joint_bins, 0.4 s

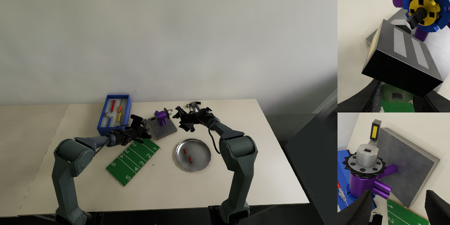R joints 11 112 -73 53 29 13, 457 -127 139, 48 49 -73, -49 -54 -68, 60. L joints -27 117 -62 11 -6 -13, 443 66 87, 64 -36 -68, -45 -89 4, 32. Camera -111 -55 895, 64 -2 -77, -4 -100 0

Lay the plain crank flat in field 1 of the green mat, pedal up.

124 161 78 131 149 163 154 125 129 113 102 162 120 0
